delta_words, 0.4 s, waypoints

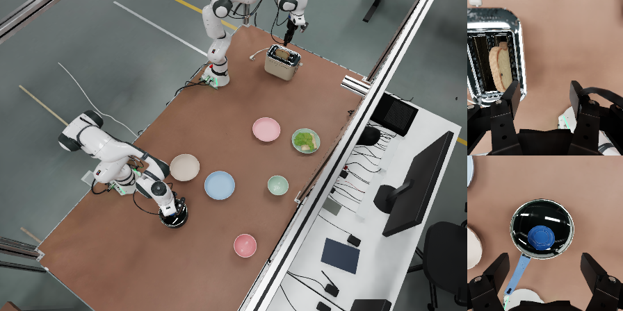R -324 1645 462, -2 100 2, -36 2 -93, 88. L 389 1517 1586, -12 98 -18, -50 -22 -84, 59. Camera 1895, 1 90 43, 100 -2 0

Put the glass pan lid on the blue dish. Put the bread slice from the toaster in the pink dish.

R left 14 down 74 away 16 tipnear 1 ccw 4 tipright 1 L right 17 down 69 away 90 tipnear 5 ccw 1 tipleft 2 close 7
